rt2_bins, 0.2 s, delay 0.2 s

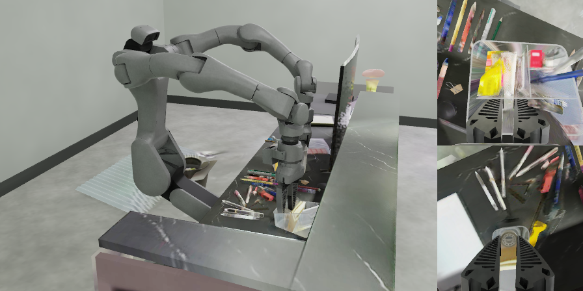R 334 -254 53, 0 0 -100, 40 91 0, 44. L 297 237 30, -1 1 -100, -34 94 1, 29. Base. Camera 572 -1674 797, -30 89 -34, 95 32 0

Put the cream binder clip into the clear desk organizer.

0 128 128 128 128 128 128 130 130 129 129 128 127 129 168 128 128 128
